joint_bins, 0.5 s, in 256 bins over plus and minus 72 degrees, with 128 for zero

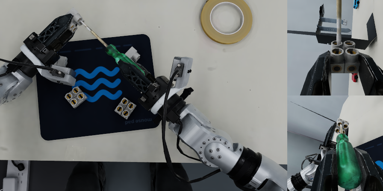R joints -23 -41 47 -24 100 -10 -7, 287 10 115, 71 70 -7, 25 -34 -90, 23. L joints -56 58 -77 35 23 -31 49, 376 117 99, 70 -71 8, 0 -10 -99, 32. Camera 143 4 728, 14 -4 -99, -1 -100 4

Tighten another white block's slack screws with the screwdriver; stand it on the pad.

129 129 134 125 99 127 119 0 129 129 128 125 127 131 128 0
